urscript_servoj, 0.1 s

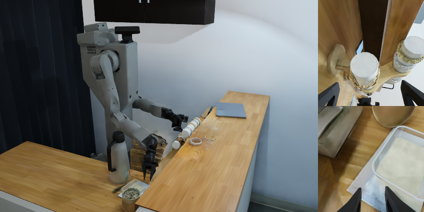R joints -12 5 -37 85 -16 -29 -48, 510 -618 49, 19 -77 -61, -97 -24 0, 30. L joints -4 11 -27 -101 103 9 -11, 550 -58 136, 78 -61 -15, 17 -2 99, 78. Torso joints -65. Base. Head -60 42. Camera 1038 -1832 960, -33 88 -34, 93 36 0
servoj([-0.2076, 0.0893, -0.6388, 1.4824, -0.2838, -0.5086, -0.8396]) # right
rq_move(170) # right
servoj([-0.0756, 0.1840, -0.4665, -1.7615, 1.7919, 0.1615, -0.1963]) # left
rq_move(34) # left
set_torso([-0.065])
set_base([0.000, 0.000, 0.0000])
set_head([-1.0426, 0.7277])

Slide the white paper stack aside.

servoj([-0.2130, 0.0892, -0.6408, 1.4675, -0.2831, -0.5086, -0.8308]) # right
rq_move(29) # left
set_base([0.000, 0.000, 0.0005])
